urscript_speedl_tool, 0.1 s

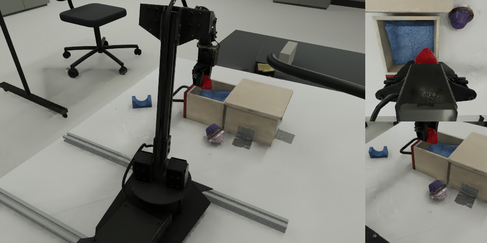R 58 366 685, -1 100 -1, -48 -1 -88, 35. Camera 497, 1 60 80, 100 -1 0

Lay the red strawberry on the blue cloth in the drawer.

speedl(in_tool([0.034, -0.045, 0.118, -0.08, 0.04, -0.16]), a=5)
rq_move(134)
